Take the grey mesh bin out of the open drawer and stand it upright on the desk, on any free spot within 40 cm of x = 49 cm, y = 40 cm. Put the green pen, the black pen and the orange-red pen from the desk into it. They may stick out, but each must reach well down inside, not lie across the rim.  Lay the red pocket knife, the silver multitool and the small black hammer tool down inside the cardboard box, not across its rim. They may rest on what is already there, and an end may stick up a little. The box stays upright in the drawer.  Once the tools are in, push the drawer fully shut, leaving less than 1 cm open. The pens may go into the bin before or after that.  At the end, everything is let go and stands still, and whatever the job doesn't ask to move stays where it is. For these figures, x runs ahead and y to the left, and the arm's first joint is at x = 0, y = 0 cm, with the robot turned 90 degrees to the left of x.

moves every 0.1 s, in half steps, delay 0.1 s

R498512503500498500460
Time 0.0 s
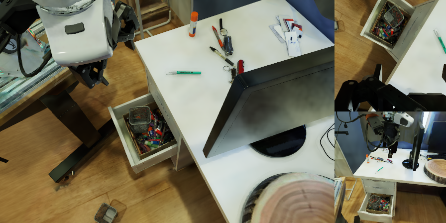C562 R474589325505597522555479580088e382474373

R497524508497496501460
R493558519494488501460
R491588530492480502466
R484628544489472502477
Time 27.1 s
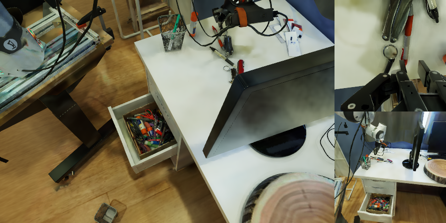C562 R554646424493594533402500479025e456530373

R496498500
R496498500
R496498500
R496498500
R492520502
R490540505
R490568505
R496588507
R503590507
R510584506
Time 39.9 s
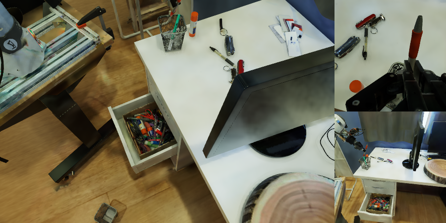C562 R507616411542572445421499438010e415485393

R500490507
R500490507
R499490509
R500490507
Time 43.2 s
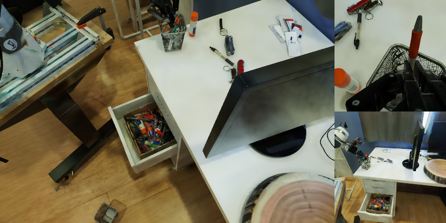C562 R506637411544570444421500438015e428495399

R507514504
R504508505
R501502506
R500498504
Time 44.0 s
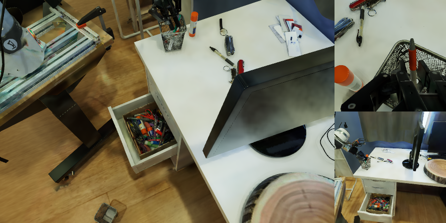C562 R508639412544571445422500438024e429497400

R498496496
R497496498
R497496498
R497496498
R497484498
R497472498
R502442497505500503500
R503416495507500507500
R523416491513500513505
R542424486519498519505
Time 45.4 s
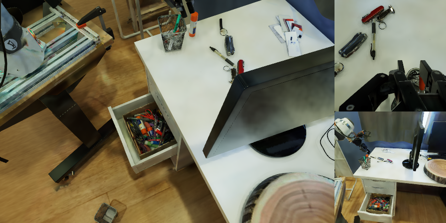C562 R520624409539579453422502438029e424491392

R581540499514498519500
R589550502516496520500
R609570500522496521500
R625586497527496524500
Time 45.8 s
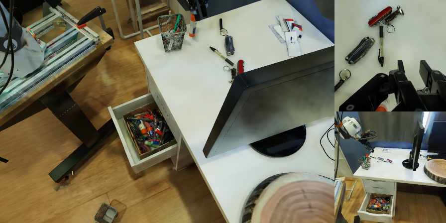C562 R531626407534584459422501437029e431495389

R610602499527496524500
R592610504527496522500
R559598511521496518500
R536580518517496513500
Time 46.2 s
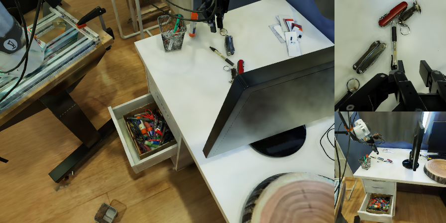C562 R545637404526591468423500436029e442506385

R521550518512498510500
R514528519508498505500
R510514514507498504500
R505510510507498504500
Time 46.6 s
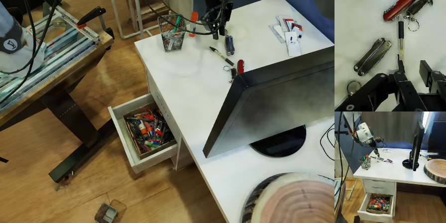C562 R548644405524593471423500436029e447512384

R505510508507498504500
R503512507506498506500
R502512504505500503500
R503510502
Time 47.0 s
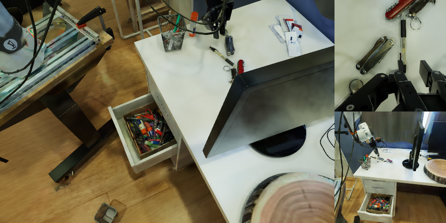C562 R548644406523594473424500436029e447513383

R502506501
R501502503
hold
hold
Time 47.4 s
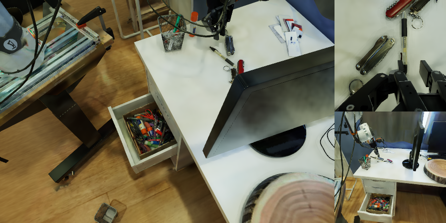C562 R548645406522594474423500436029e448514383

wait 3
R499520497500498500500
R500542493
R501568491499496502500
R505588489
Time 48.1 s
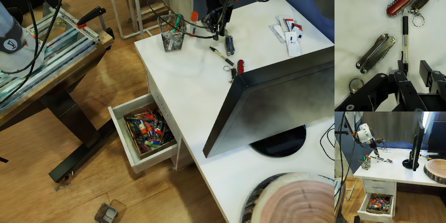C562 R548647407522594475424500436029e449515383

R508586491
R513576494495496497500
R514556497496496495500
R515538498494498494500
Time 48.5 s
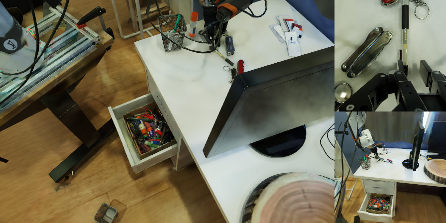C562 R547660406520595476424499435029e452522383

R515520498494500494500
R514512500494500494500
R513504499494500494500
R511502498494500494500
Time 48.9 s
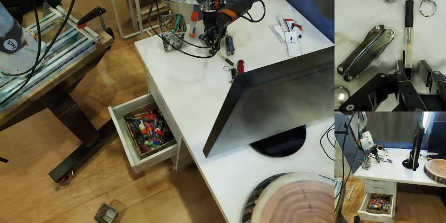C562 R547663406520595477425500434029e454526383

R508502495494500494500
R508502495494500494500
R508502495494500494500
R504502498496502495500
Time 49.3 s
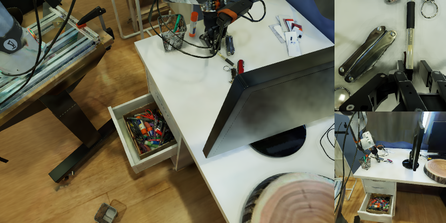C562 R548663406521595476425500434029e454526383

R503502499498502496471
R502502501498502499471
R501500498498500499475
R501500498500500500486
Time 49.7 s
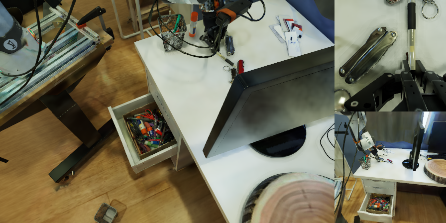C562 R548664406522594475425500434014e454526385

R499500497500500500487
R499500497500500500487
R498500499500500500487
hold
R500486500
R500474500
R500458500
R497444501501500503490
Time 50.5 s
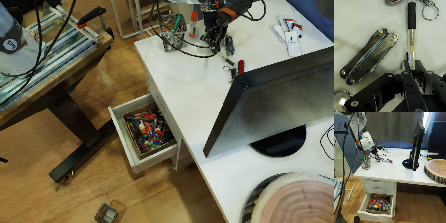C562 R549663405523594474425500434014e454526384

R494420501506504509490
R489404502514508516490
R477368507524512525490
R470338510533516533490
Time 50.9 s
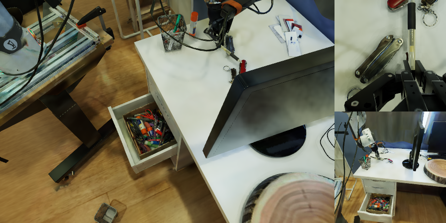C562 R552654407521595478422503437014e452522382

R446318518545518541490
R423308527555520544490
R387330540560520543490
R356354548564520541490
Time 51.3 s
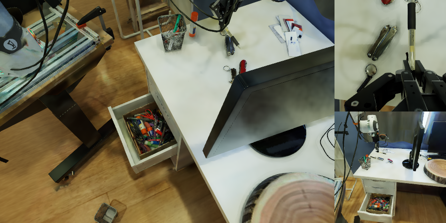C562 R548629410503600499414502450014e446511372

R323384551567520540490
R302400550569522537490
R297414539567522533490
R300424527564520526490
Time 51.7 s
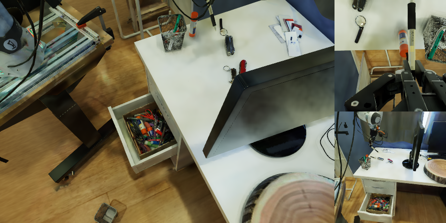C562 R530611419487592536406501465014e435499361

R334454511554516520490
R368482499544514513490
R411504495531510508490
R442512499524506503490
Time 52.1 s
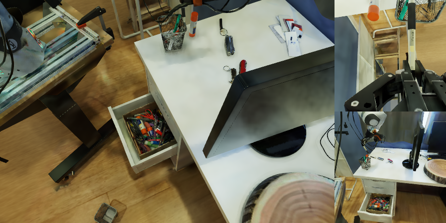C562 R510605420483576563403498476014e423491353

R466506505515500498490
R481496512510498495490
R489488514506496494490
R490486515506496494490
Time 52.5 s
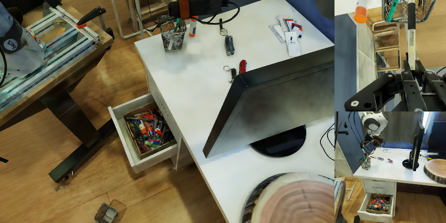C562 R505608419483572568402497479013e422491351

R490486512506496494490
R491486511506496494490
R491490506503498495490
R492494502
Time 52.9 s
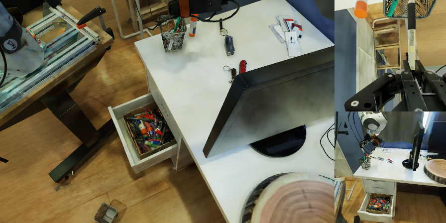C562 R505607420483570569402498478013e421491351

R492496497
R495496497
R498498496
hold
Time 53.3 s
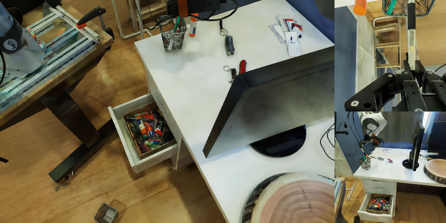C562 R504606421484570569403500478013e420490351

hold
hold
hold
hold
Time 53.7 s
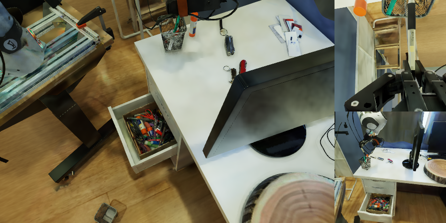C562 R504606420484571569403500478013e420489351

R498510506506500502490
R495522508512500503490
R490554515523500505490
R487582520532500506490
R493608519529500507490
R498624518525502506490
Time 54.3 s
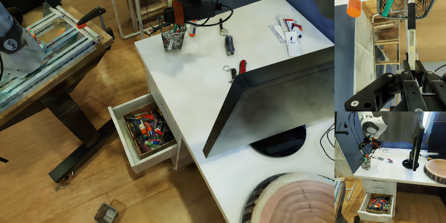C562 R501612421483566573403500477013e423493348

R505618518516500505490
R510608518510498504490
R514582516506496502490
R517562513
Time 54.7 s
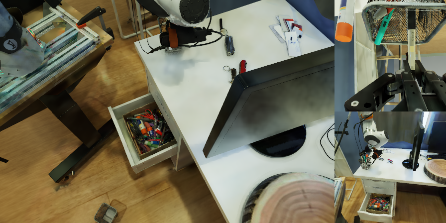C562 R499627422483559579402499480013e431504340

R515542510
R512528508
R508522505
R507520504
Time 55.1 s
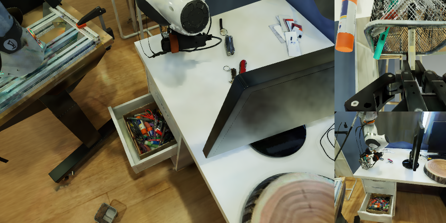C562 R500632423484558580402500480013e434509338

R507520504497494501514
R506520506497494501511
R506518506499496502511
R503512507
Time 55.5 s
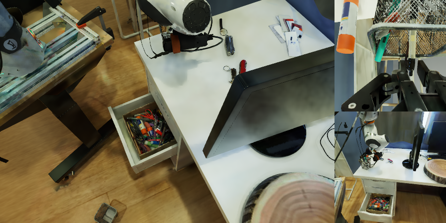C562 R501633423483559579402501478023e435509339

R502508501
hold
hold
R498494499
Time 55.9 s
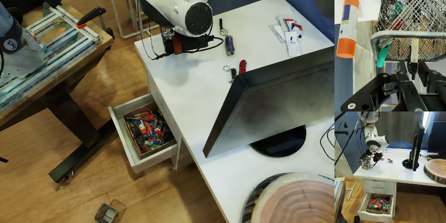C562 R502635423482559579403501477024e437511338

R496494500
R496494500
R496494500
R496494500
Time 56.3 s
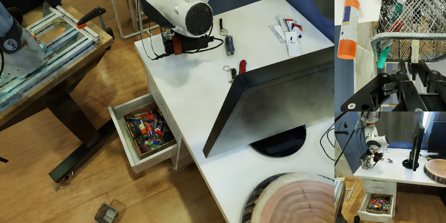C562 R502635423482559579402500478024e437512338

R496494500
R496494500
R496494500
R498494499
R497496498
R497496498
R497498498
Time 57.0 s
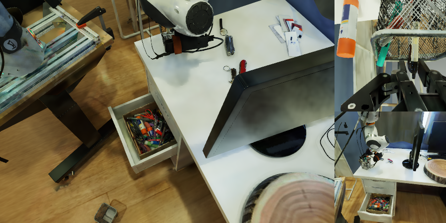C562 R502634424482559579403500478024e437511339

hold
hold
hold
hold
hold
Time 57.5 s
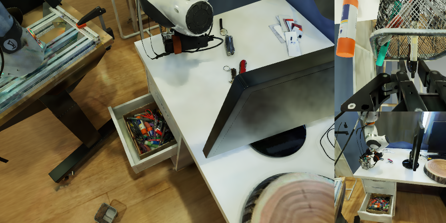C562 R501634423481559579403499478024e436511339

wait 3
R502488501
R502476501
R506452499492502497500
R509430496485504498500
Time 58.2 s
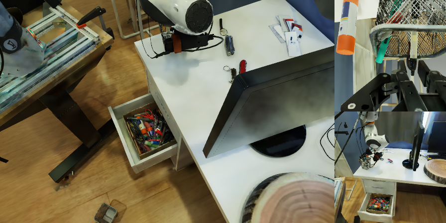C562 R501632424482559579403500478024e435509339

R534432491473508494528
R556440486462512493528
R598468480450514492524
R635496477441516489514
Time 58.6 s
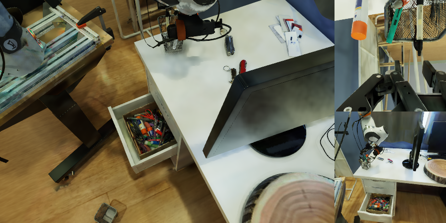C562 R507623422486568572402499481043e432502345

R671520476438518489505
R691534479440518490500
R700548480442518491500
R704562481443520492500
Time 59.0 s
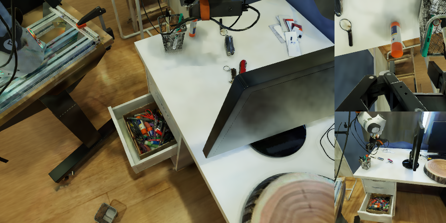C562 R527622417494588547401499489053e436500359

R687586481444520498500
R672606483443518500500
R635622489450516501500
R605628495456514503500
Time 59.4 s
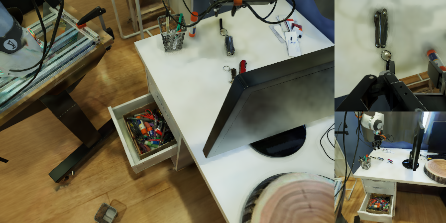C562 R551628413501598519400501499053e447511373

R568612501467510503500
R547592501477506502500
R532564502486502500500
R522544500490502501500
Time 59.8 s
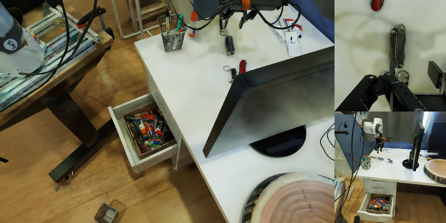C562 R560640413500600503400500504053e454525382

R516532501494500501500
R510528504
R506530506
R503534507
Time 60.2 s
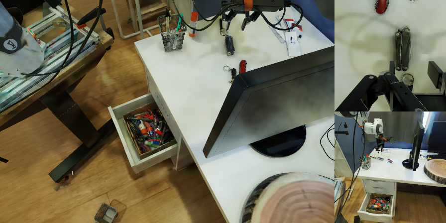C562 R562641412500600502400500505053e455528383

R503532507
R504524505
R503512502
hold
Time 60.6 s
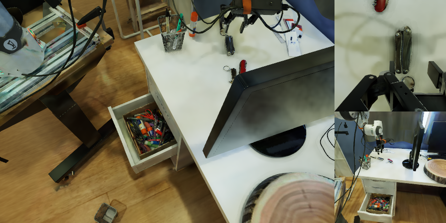C562 R562645413500600501400499504053e456532384

R502494497
R499492497
R497494498
R496498500
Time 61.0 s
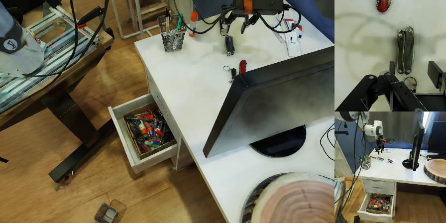C562 R563645413500600500400500504053e456533385

R494498498
R494498498
R494498498
R494498498
R494498498
R494520498
R494540498500498500500
R496566500
R503586499
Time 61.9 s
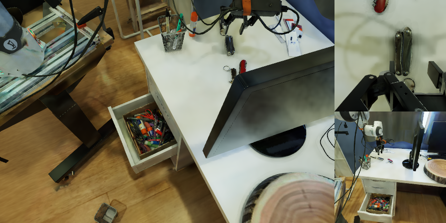C562 R561647412499600500400499504053e456533385

R511590502
R517584504
R523564505502498494500
R527546506502498494500
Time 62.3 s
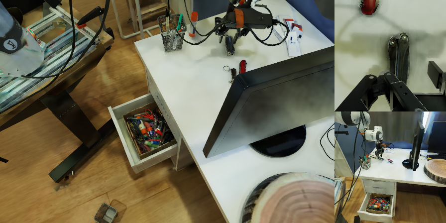C562 R559658412497600500400497504053e458538385

R529530507501498491500
R528522508501498491500
R523520508500498493500
R521520508502498494500
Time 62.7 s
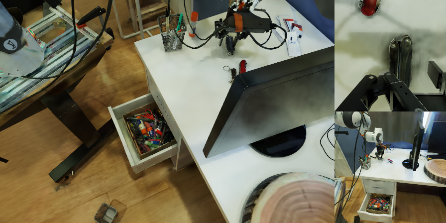C562 R560661412497600500400497504053e458541385

R521520508502498494500
R521520508502498494500
R519520507502498494500
R517520506
R511520505499498497460
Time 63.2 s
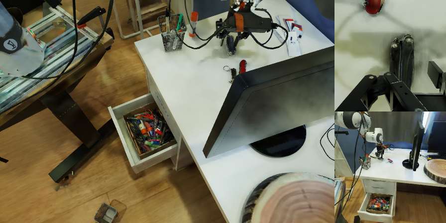C562 R561661412499600500400499504053e458542385

R503520502500498500460
R496520502500498500460
R489522502501498503462
R485524502500498504472
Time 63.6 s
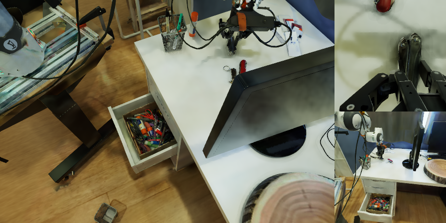C562 R564660412502600500400502504023e459544386

R482526498500498504483
R481520497500498504493
R479514496e501506498
R479514496
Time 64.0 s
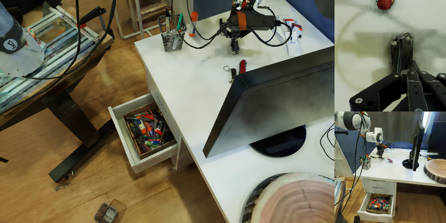C562 R564660413502600500400502504000e458544386

R479514496e501506498
R479514496e501506498
R479514496e501506498
R479514496e501506498
R479514496e501506498
R479514496e501506498
R479514496e501506498
R479514496e501506498
R488494497
R494472498500500504500
R501466498
R508458498
R514456500
R519458500
R515466502502500504540
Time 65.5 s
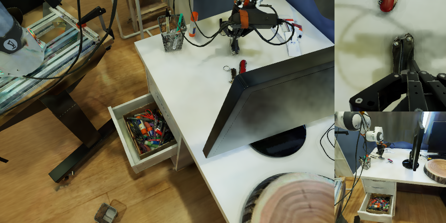C562 R565658412501600499400501504000e458544386

R510476504502500504540
R506482506503500502540
R503486507503498502540
R501484506503498502540
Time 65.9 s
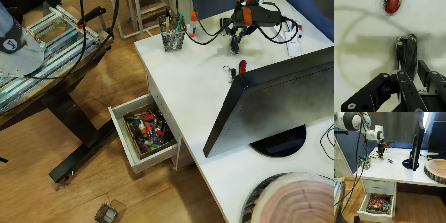C562 R567657412501600499400501504028e459545386

R503482507503498502535
R501482506503498502525
R501486503503498502516
R497494501502500501506
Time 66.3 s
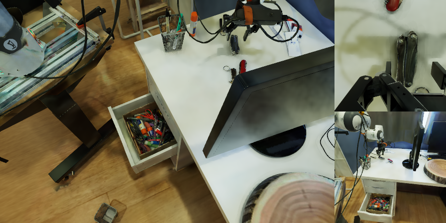C562 R567655413501600499400501504065e459545386

R497498498
R496500500
R496500500
R497500498
